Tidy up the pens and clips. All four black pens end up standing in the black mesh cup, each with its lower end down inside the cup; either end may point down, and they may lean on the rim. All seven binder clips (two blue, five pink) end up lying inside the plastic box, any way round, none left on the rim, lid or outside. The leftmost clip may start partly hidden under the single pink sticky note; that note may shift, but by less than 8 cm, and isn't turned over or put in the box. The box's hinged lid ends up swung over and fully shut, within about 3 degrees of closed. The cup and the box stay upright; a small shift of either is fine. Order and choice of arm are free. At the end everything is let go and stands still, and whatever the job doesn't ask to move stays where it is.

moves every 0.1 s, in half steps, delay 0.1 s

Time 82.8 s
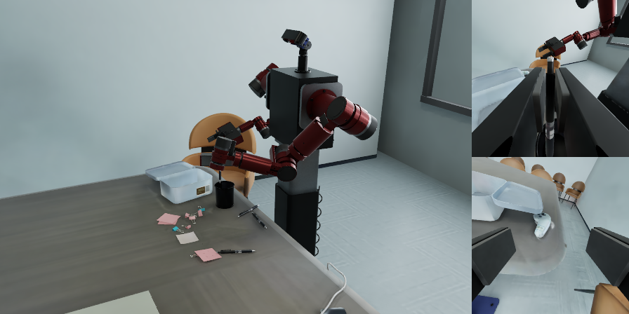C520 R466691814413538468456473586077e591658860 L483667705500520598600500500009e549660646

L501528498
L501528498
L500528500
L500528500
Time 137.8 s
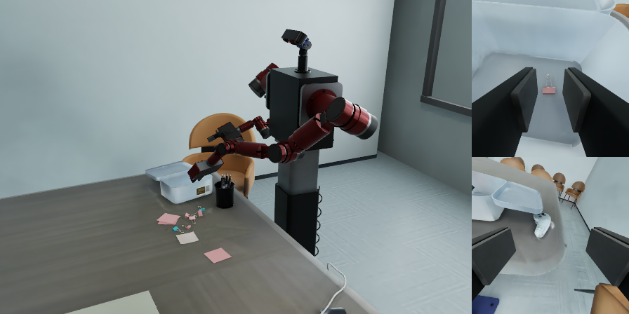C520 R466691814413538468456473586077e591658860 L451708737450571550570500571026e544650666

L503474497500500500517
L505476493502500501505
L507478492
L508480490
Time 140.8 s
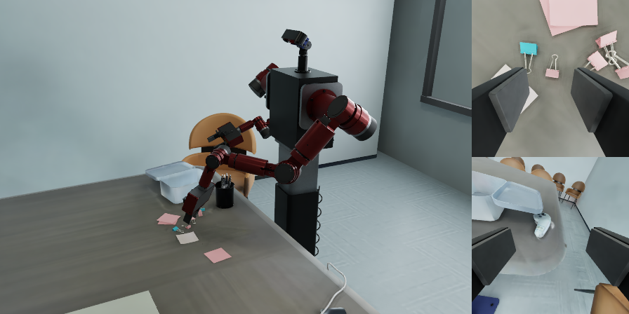C520 R466691814413538468456473586077e591658860 L454713646464592515539500592043e546655627

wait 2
L497510503504508506494
L493522506508516514494
L497528503508518514500
L497528503507518511500
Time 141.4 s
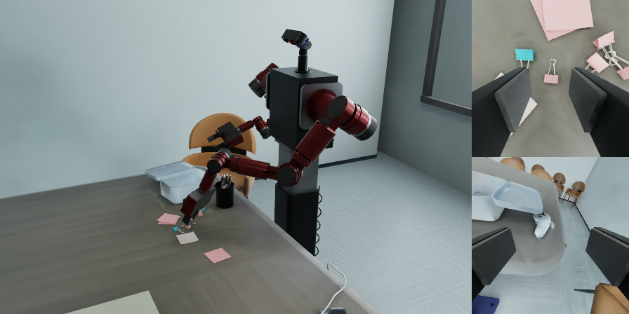C520 R466691814413538468456473586077e591658860 L453715647459589522547500588038e548657626

L494526504504508506500
L492526504
L494514504
L496508505
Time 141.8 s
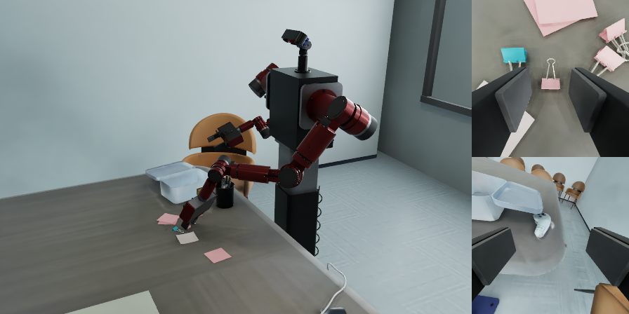C520 R466691814413538468456473586077e591658860 L451721648457587526552499586038e549658625

L494510504
L497506503500500500463
L500500500500500500463
L500500500500500500479
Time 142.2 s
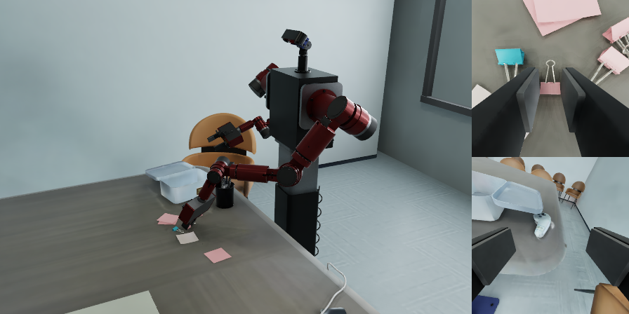C520 R466691814413538468456473586077e591658860 L450722649457586526552500586018e548658626

L500500500500500500483
L500500500500500500483
L500500500500500500483
L500490500
L500480500
L498476499
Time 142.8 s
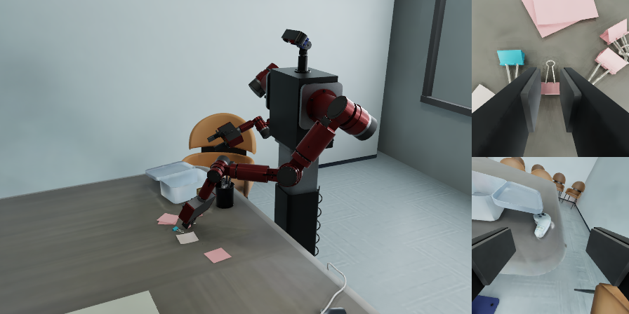C520 R466691814413538468456473586077e591658860 L451720649458587526552499585018e548658626

L498476499
L498476499
L500476500
L500476500
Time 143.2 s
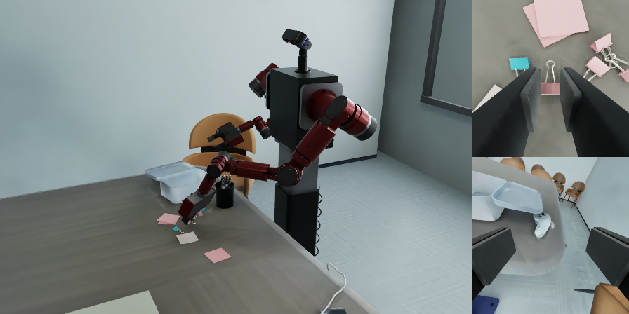C520 R466691814413538468456473586077e591658860 L451716649458587526552499585018e548657625

L498476499
L498486499
L498494499
hold
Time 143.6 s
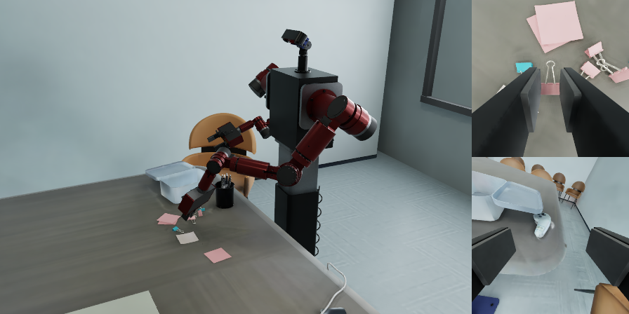C520 R466691814413538468456473586077e591658860 L451712649457587526552500585018e548656625

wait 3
L494496521501502503490e498498506
L482482578504510506490e486492520
L472464652508518512490e471480543
L470446708513522516490e463470559
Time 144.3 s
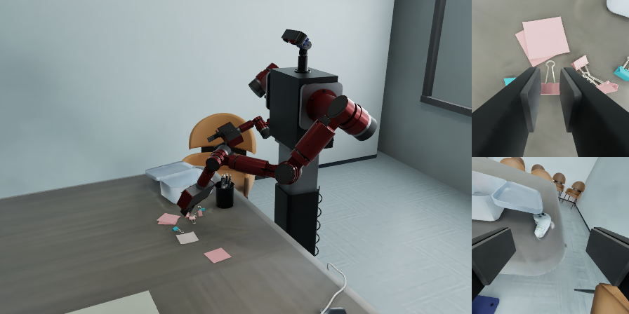C520 R466691814413538468456473586077e591658860 L448709661456584531556499583018e545654628

L483434741517526517490e461460571
L501422750516530519490e463454578
L518422735515528518490e469452578
L529428703512524515490e477454573
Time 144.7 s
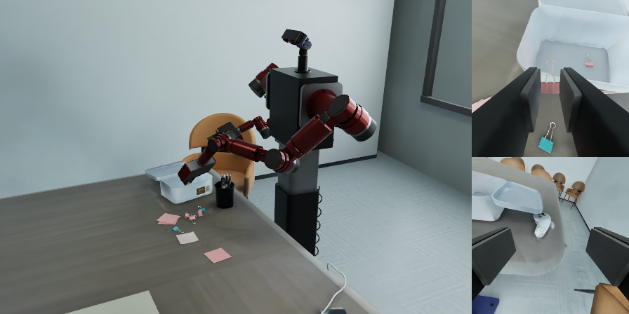C520 R466691814413538468456473586077e591658860 L445695710453573549570498571018e538647642

L531442652508520512490e485462556
L522464591505512508490e492476533
L509486533500504504490e498492512
L502498507
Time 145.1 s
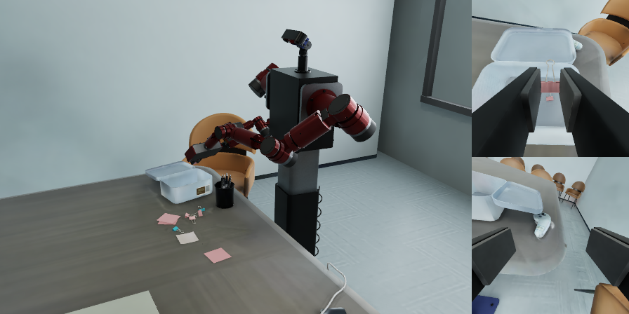C520 R466691814413538468456473586077e591658860 L450685737454567558578500562018e535640652

hold
hold
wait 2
L500512500
L500522500
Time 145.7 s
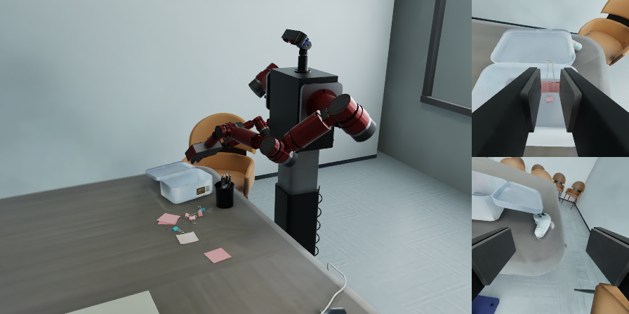C520 R466691814413538468456473586077e591658860 L450686737453567558578500562018e536641653

L502528501
L502528501e518530521
L502528501e520532527
L504528506
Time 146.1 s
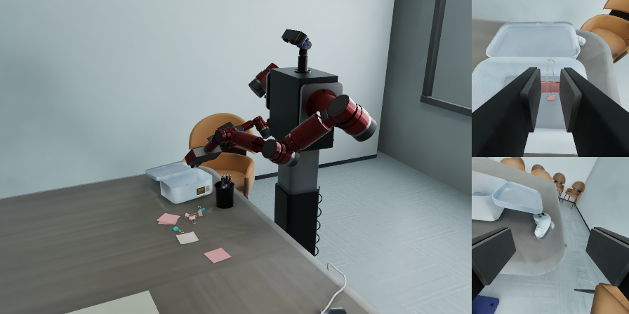C520 R466691814413538468456473586077e591658860 L450691737453567558578501562018e537644655

L502528501
L502526501
L502526501e515516523
L500528500e516516525
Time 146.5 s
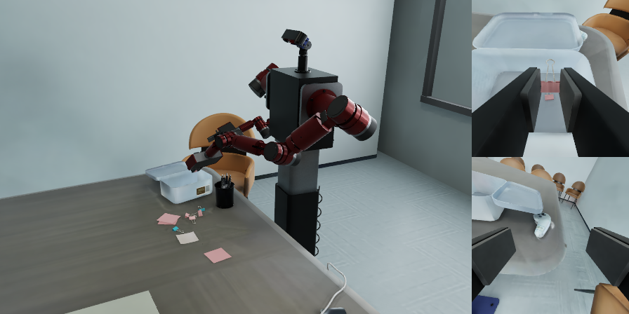C520 R466691814413538468456473586077e591658860 L450696737453567558578501562018e539646658

L504528506503500497490
L501526503
L500526500
L502526501
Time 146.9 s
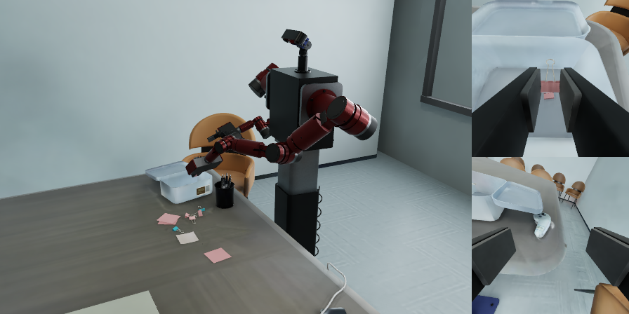C520 R466691814413538468456473586077e591658860 L450702737454567558578500562018e541648661

L502526501
L502526501
L500526500
L500528500
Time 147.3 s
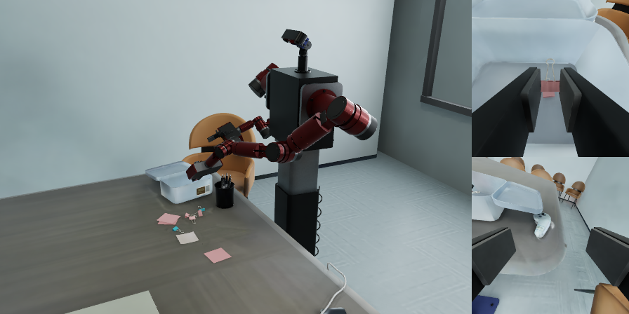C520 R466691814413538468456473586077e591658860 L451708737454567558578500562018e541647663

L500514500500502500514
L501502503500502500506
hold
hold
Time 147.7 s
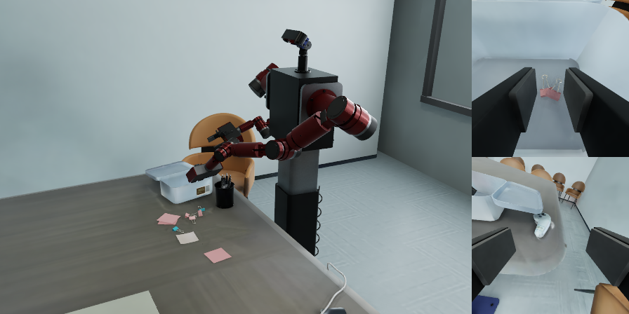C520 R466691814413538468456473586077e591658860 L451711738454567559579500561026e541646664

hold
hold
hold
L500488500
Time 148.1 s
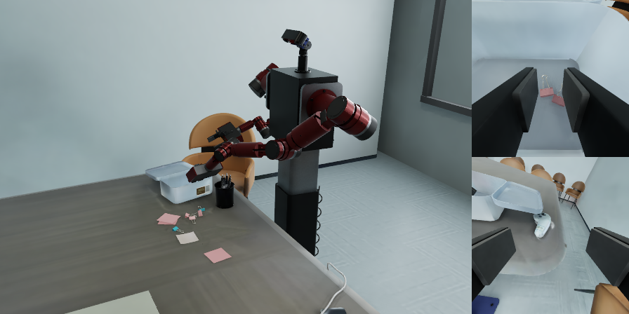C520 R466691814413538468456473586077e591658860 L451711738454567559579500561025e541646664

L498478499
L499476497
L501474498
L504476495500500500516
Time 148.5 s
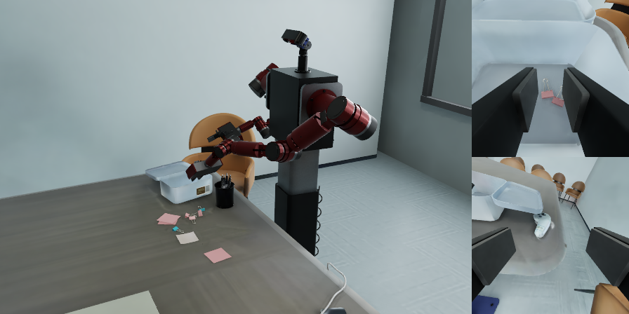C520 R466691814413538468456473586077e591658860 L451705738454567559579500561024e541648662

L505476493500500500516
L506478489500500500505e512522492
L509478488e514524492
L510480491
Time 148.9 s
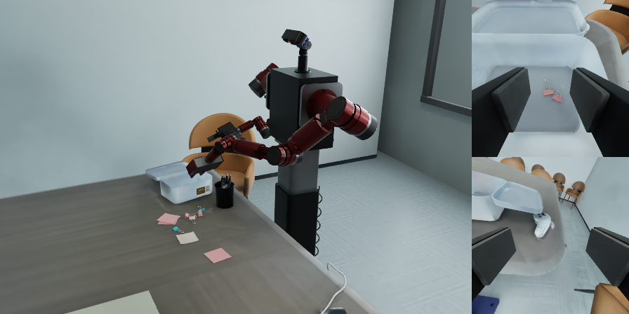C520 R466691814413538468456473586077e591658860 L452701736455567559579500561040e542651659

L509482488
L509480488
L509480488
L509480488
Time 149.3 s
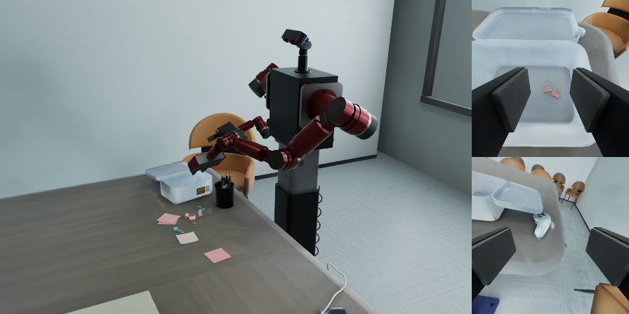C520 R466691814413538468456473586077e591658860 L454696734455567559579500561040e544654657

L509478486
L509478486
L507480488
L505490493e507508505
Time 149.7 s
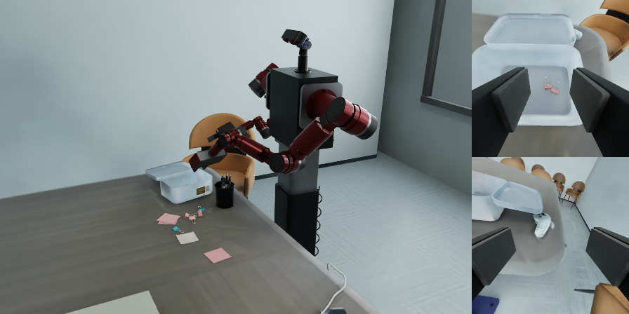C520 R466691814413538468456473586077e591658860 L456691731455567559579500561040e544655654

Le507506509
hold
hold
hold
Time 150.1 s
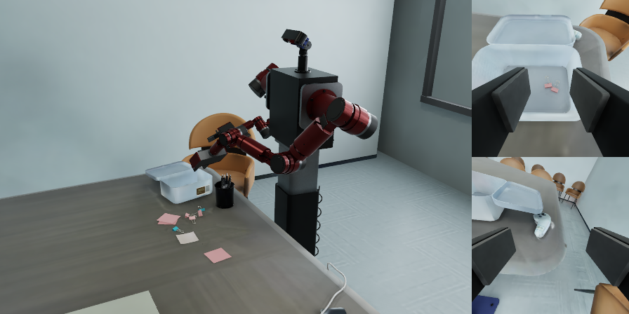C520 R466691814413538468456473586077e591658860 L456691731455567559579500561040e545657653

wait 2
L485516465497494497500e500502489
L455558368491482490500e500504455
L432596253486466486500e500506413
L432602172485454484500e506502387
L464556293489472490500e504498431
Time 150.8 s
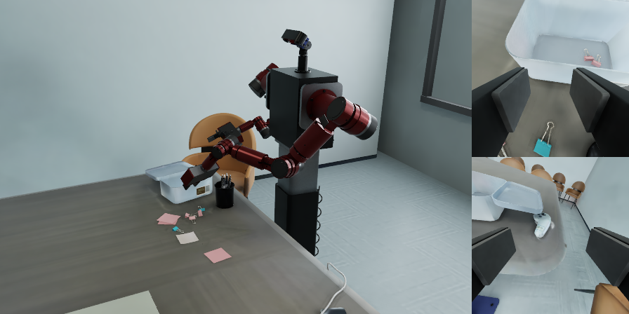C520 R466691814413538468456473586077e591658860 L446705694451574546567498574040e545657643

L479534298492472493500e505492436
L483532253494466493500e510490421
L493522299493472495500e509490435
L500504419496488499500e503494474
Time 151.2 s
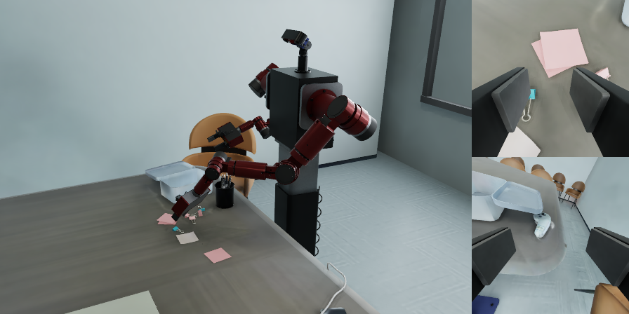C520 R466691814413538468456473586077e591658860 L441713644447580528547500588040e547656627

L502500484
hold
hold
hold
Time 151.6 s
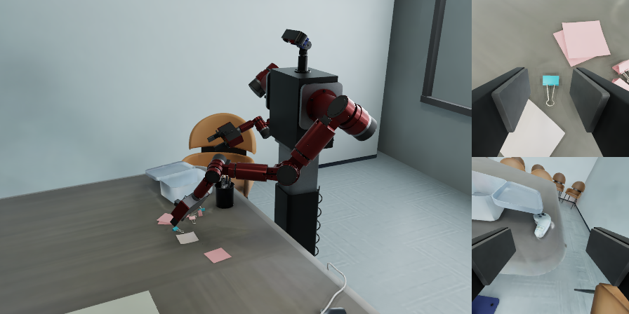C520 R466691814413538468456473586077e591658860 L442713642446580527546500589040e547655626

L494510504501494498500
L486520508503488499500
L485520512502488501500
L488520510500488500500
L488522510500494500500
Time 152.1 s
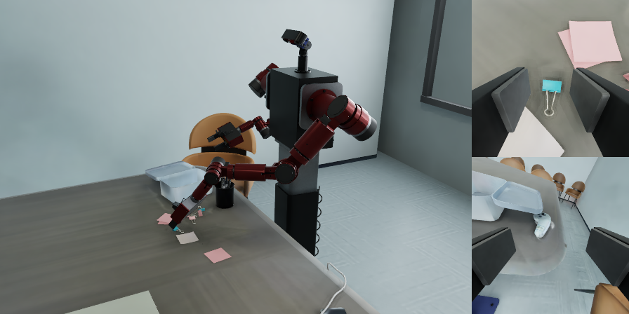C520 R466691814413538468456473586077e591658860 L439717643444580523538500592040e546655628

L486522510
L492510504
L495504502
L492508504
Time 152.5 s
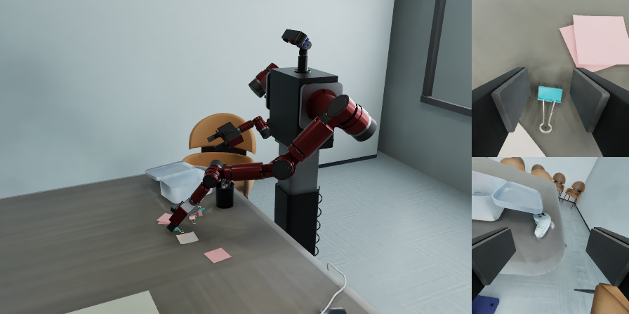C520 R466691814413538468456473586077e591658860 L437721644444580523537499593040e543652631

L495504502500500500460
L497500501500500500460
L500500500500500500477
L500500500500500500478
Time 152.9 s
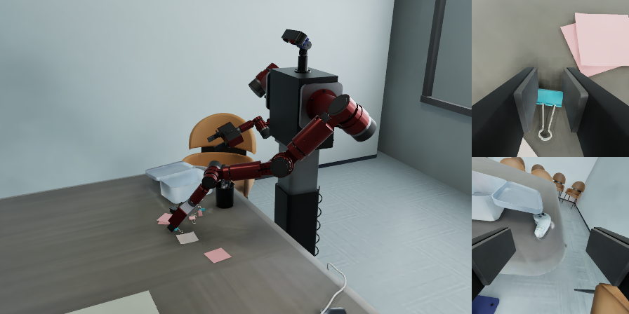C520 R466691814413538468456473586077e591658860 L436721645444580523537500593023e542651631

L500500500500500500478
L500500500500500500478
L500490500
L500480500
L500478500
L500476500
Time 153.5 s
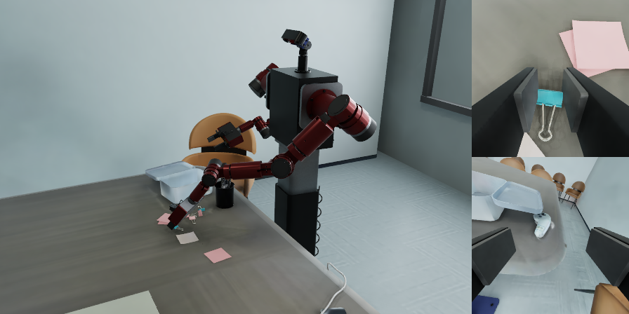C520 R466691814413538468456473586077e591658860 L436718645444580523537499593023e543651631

L500476500
L498478499
L498478499
L500476500
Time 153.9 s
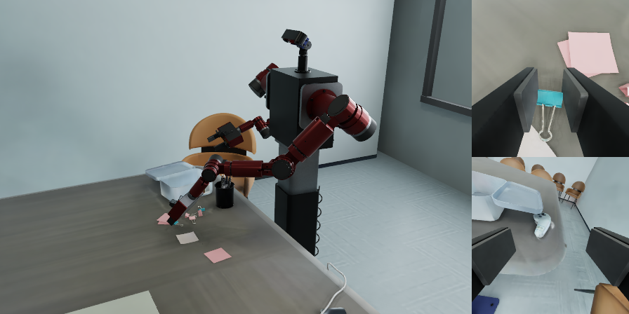C520 R466691814413538468456473586077e591658860 L436713645444580523537499593023e544652630

L500486500
hold
hold
hold
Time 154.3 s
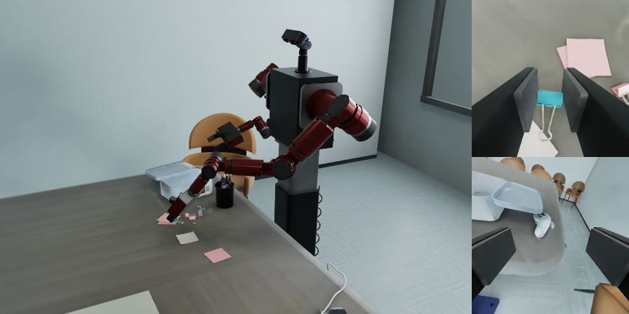C520 R466691814413538468456473586077e591658860 L436711645444580523537499593023e543652630

L497496514500502500490e497496503
L492484557501508503490e491492514
L486470612504518508490e486490527
L487458662505526510490e482484538
L498448695507530511490e479478545
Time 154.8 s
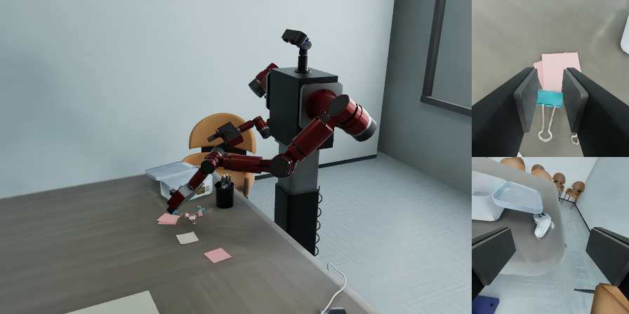C520 R466691814413538468456473586077e591658860 L434707662444577529545499589023e542650634

L514442714507534511490e479476552
L532442719507534511490e481474557
L546444711507534509490e484474556
L558450690505532508490e487474553
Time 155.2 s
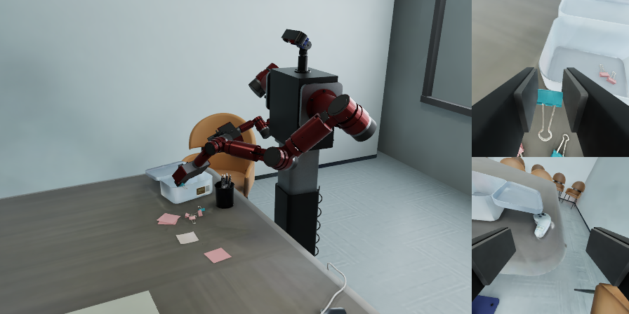C520 R466691814413538468456473586077e591658860 L439696706447571547565499576023e538646644

L559458658505528508490e490478543
L552470618504522506490e494482534
L533482568501512503490e496488522
L512492526e498494510
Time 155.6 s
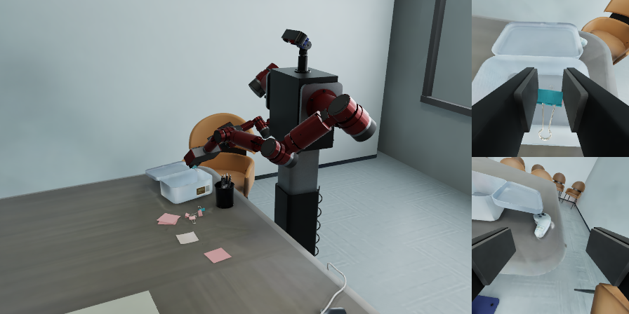C520 R466691814413538468456473586077e591658860 L450688737454567558578500562023e536642652

L502498505
hold
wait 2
L500510500
L500522500
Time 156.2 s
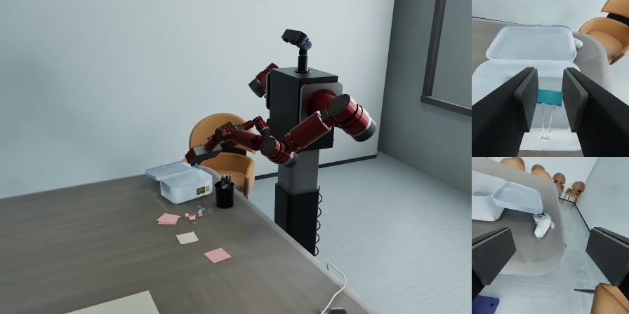C520 R466691814413538468456473586077e591658860 L451688737454567558578500562023e536641653

L500528500
L500528500e517526523
L502526501e519530528
L506528507
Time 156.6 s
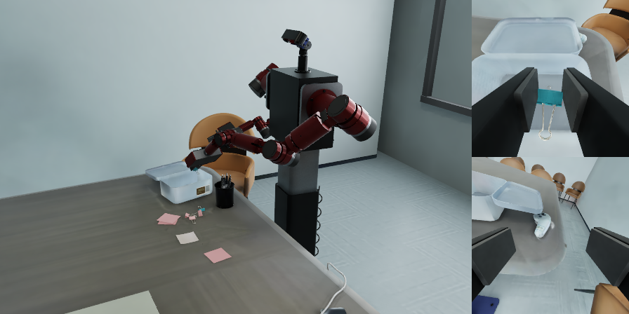C520 R466691814413538468456473586077e591658860 L450693737453567558579501562023e538644655

L501528503
L500528500
L502526501e513512524
L502526501e514512525
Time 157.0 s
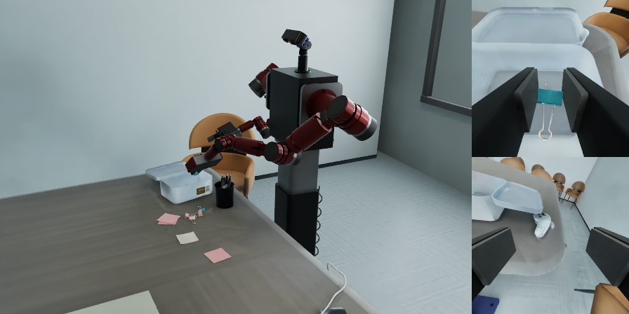C520 R466691814413538468456473586077e591658860 L450699737453567558578501562023e539647658

L504526506
L501526503
L500528500
L500526500
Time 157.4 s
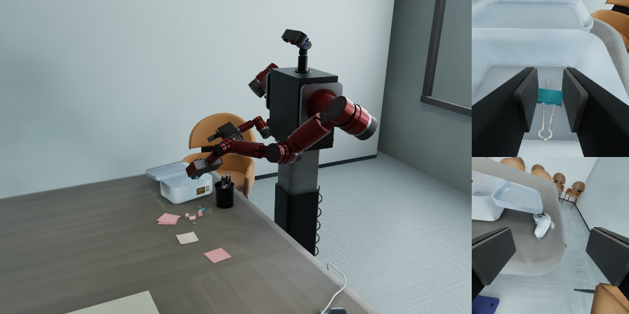C520 R466691814413538468456473586077e591658860 L450705737454567558578500562023e541648662

L500526500
L499526502
L501514503500500500514
L502500501500500500506
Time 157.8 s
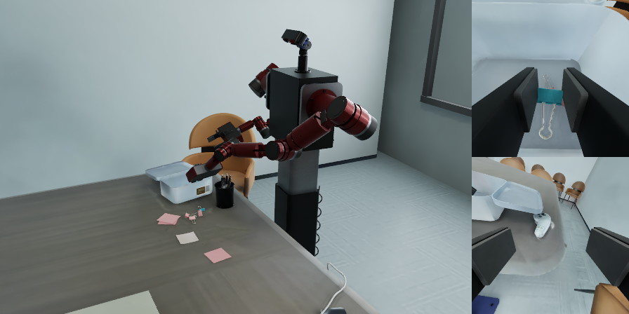C520 R466691814413538468456473586077e591658860 L450710737454567558578500562025e541646664

hold
hold
hold
hold
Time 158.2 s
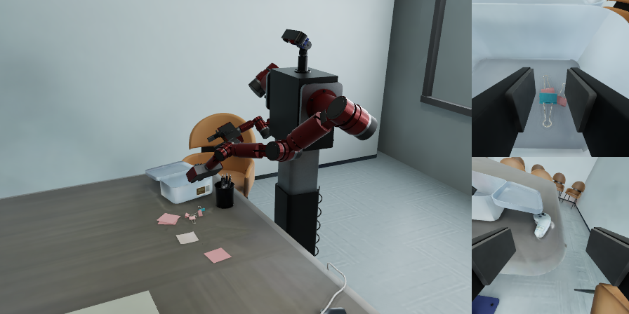C520 R466691814413538468456473586077e591658860 L451710737454567558578500562030e541647663

hold
L499490502
L499478502
L500474500
L501474498
L501474496500500500512
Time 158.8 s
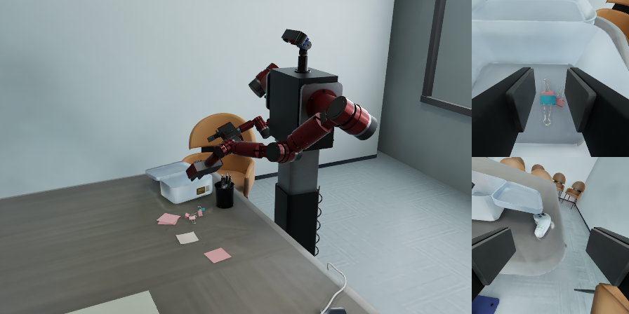C520 R466691814413538468456473586077e591658860 L451706738454567558578500562030e541648662

L501476496500500500512
L502476494
L505476493
L505476491e508514496
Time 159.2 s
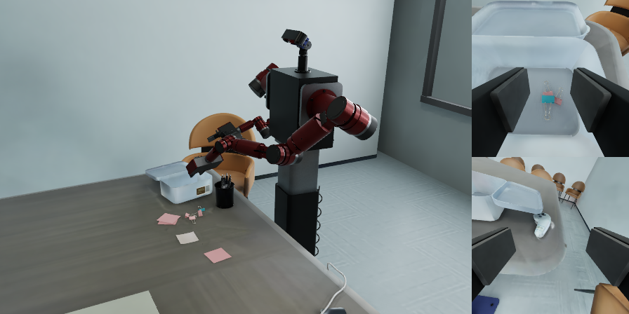C520 R466691814413538468456473586077e591658860 L451700737454567558578500562042e541649660

L505476491e509514499
L503486499
hold
hold
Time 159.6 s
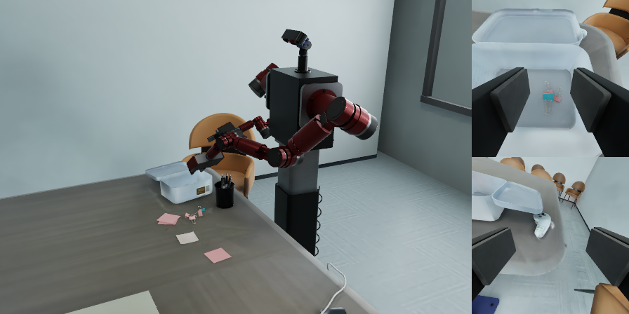C520 R466691814413538468456473586077e591658860 L452697736454567558578500562042e542652658

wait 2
L499498478497502497500e495498485
L502496426491506495500e490496447
L507484372486512493500e484492405
L518470347482518491500e485482386
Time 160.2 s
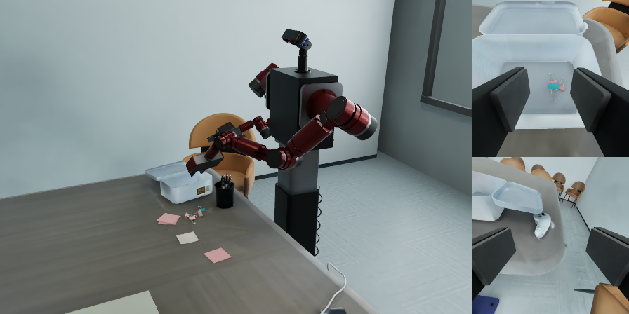C520 R466691814413538468456473586077e591658860 L454696722461572557582499557042e541650649

L524456362485518494500e488474393
L518464406490512498500e495480426
L506486460496504500500e498490470
L499496491
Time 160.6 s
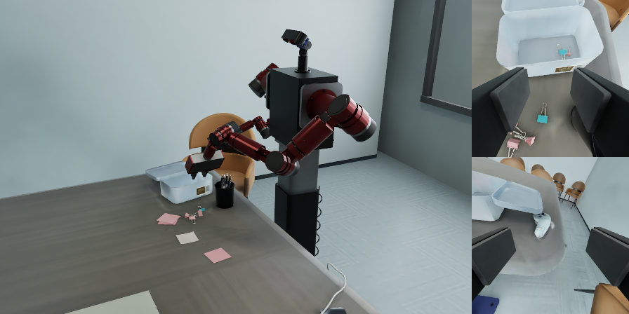C520 R466691814413538468456473586077e591658860 L458689702468577555587501549042e539647633

hold
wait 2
L503512491499502497500e500500496
L509542469497508497500e506504485
L515572444497512497500e514512469
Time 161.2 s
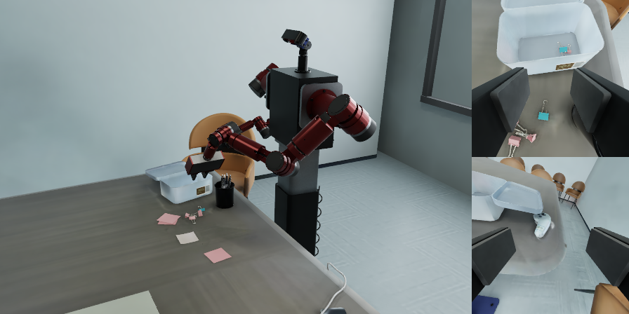C520 R466691814413538468456473586077e591658860 L459692701470578555588501547042e540648632

L520590424497512497500e519518460
L524592417497510497500e522518459
L523578427497508497500e520514465
L515550452e512508479
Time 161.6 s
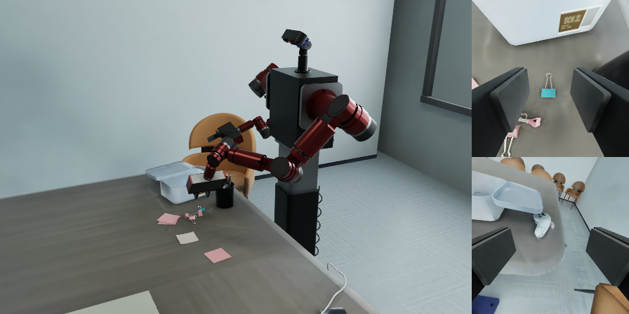C520 R466691814413538468456473586077e591658860 L463709686476579556592500539042e543650625

L507520481e505504491
L502506494
hold
hold
